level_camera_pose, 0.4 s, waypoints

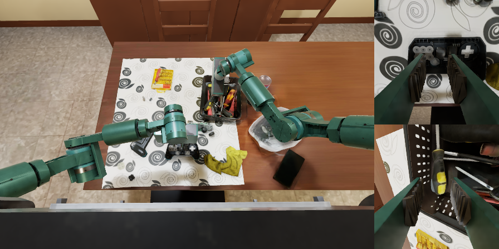R 137 734 552, 4 89 46, -3 46 -89, 33. L -39 727 230, 0 100 1, 100 0 -2, 26. Base. Head 0 66. Camera 800, 0 92 40, 100 0 0
R534683388504589546497546411033 L490682307500600501600500498026 B500500500 E500500

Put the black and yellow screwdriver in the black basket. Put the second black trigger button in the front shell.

R537668378504592539497539408033 L472670305500600501600500497026
